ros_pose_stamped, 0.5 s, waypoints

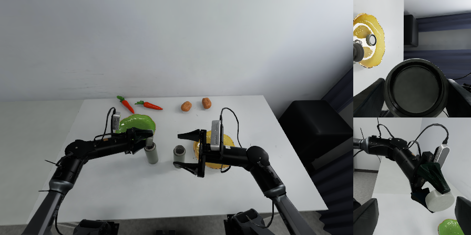R 167 -39 413, 19 98 -2, 97 -18 17, 81. L 251 72 354, 37 -89 -27, -1 -30 95, 60. Camera -69 -17 854, 64 -3 -77, -5 -100 0
right_pose: {position: {x: 0.1674, y: -0.0385, z: 0.4132}, orientation: {x: -0.511, y: -0.501, z: -0.575, w: 0.396}}
right_gripper: {position: 0.0810}
left_pose: {position: {x: 0.2509, y: 0.0723, z: 0.3541}, orientation: {x: 0.791, y: 0.106, z: 0.154, w: 0.583}}
left_gripper: {position: 0.0598}

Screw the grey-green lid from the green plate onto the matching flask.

right_pose: {position: {x: 0.1690, y: -0.0390, z: 0.4117}, orientation: {x: -0.510, y: -0.493, z: -0.581, w: 0.399}}
right_gripper: {position: 0.0818}
left_pose: {position: {x: 0.2025, y: 0.0425, z: 0.3928}, orientation: {x: 0.738, y: 0.071, z: 0.081, w: 0.667}}
left_gripper: {position: 0.0189}
